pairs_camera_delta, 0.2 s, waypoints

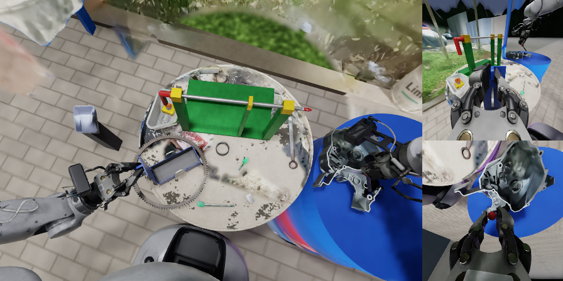R 412 73 634, -4 23 97, 81 -56 16, 18. L -185 72 616, 86 -51 -7, 48 84 -25, 6. Camera 805, 0 -28 -96

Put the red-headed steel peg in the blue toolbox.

R: position x=-1 y=+0 z=-1 rotation rx=-0.1 ry=+0.0 rz=+0.0 grip=-18 | L: position x=-24 y=+16 z=+4 rotation rx=+4.7 ry=+8.7 rz=-2.3 grip=-6
